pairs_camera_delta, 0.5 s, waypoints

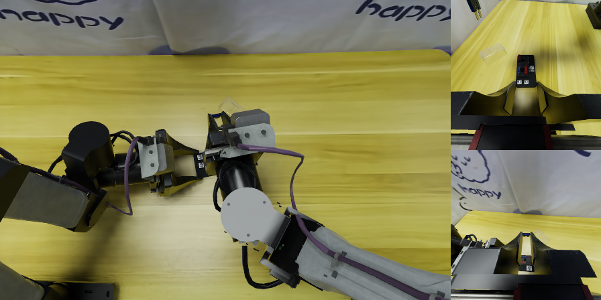R -13 -51 512, -24 -92 30, 96 -19 19, 18. L -60 29 623, 96 -10 26, 17 96 -23, 50. Camera 629, -1 -23 -97

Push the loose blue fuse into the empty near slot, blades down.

R: position x=+9 y=+40 z=+6 rotation rx=+4.0 ry=-2.1 rz=+3.2 grip=-14 | L: position x=-2 y=-2 z=+3 rotation rx=+0.0 ry=-1.2 rz=-1.3 grip=-15
